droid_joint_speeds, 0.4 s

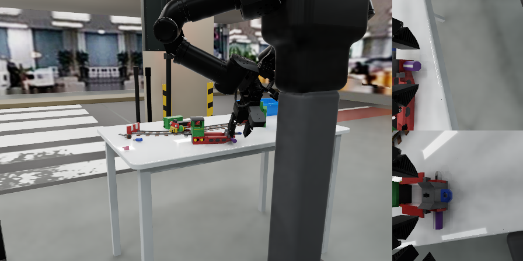R joints 110 -154 -76 -116 92 -42 33, 280 85 95, 17 48 -86, -95 32 0, 55. L joints 113 126 32 -137 -106 21 -71, 185 144 58, 51 -16 -85, 31 95 0, 49. Camera -729 828 344, 86 -46 -23, -47 -88 0

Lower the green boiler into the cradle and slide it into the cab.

[0.14, 0.72, -0.02, -0.46, -0.21, 0.25, 0.51, 0.34, 0.00, 0.00, 0.00, 0.00, 0.00, 0.00, 0.00, 0.50]
